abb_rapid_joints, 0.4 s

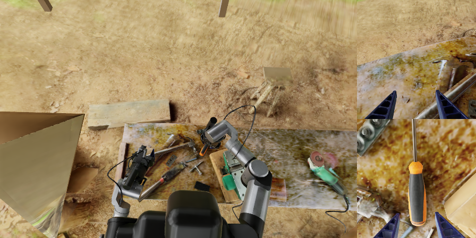R joints -76 -39 66 -61 -79 74 -22, 488 -149 82, 13 5 -99, -48 -87 -10, 44. L joints 8 19 -5 -136 14 54 89, 423 195 171, 87 -20 -45, -25 -97 -5, 49. Camera 73 20 1327, 43 1 -91, 4 -100 1
T_ROB_R: MoveAbsJ [-76.4,-38.8,65.7,-60.8,-78.7,73.8,-22.4], vmax, fine, tool0;
T_ROB_R: g_MoveTo 43.6;
T_ROB_L: MoveAbsJ [7.6,18.7,-4.6,-135.5,14.1,54.1,89.0], vmax, fine, tool0;
T_ROB_L: g_MoveTo 48.8;

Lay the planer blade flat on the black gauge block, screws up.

T_ROB_R: MoveAbsJ [-77.5,-40.4,65.0,-63.3,-79.3,75.4,-21.4], vmax, fine, tool0;
T_ROB_R: g_MoveTo 44.4;
T_ROB_L: MoveAbsJ [-2.1,21.8,-10.3,-133.6,16.2,71.9,87.6], vmax, fine, tool0;
T_ROB_L: g_MoveTo 48.0;
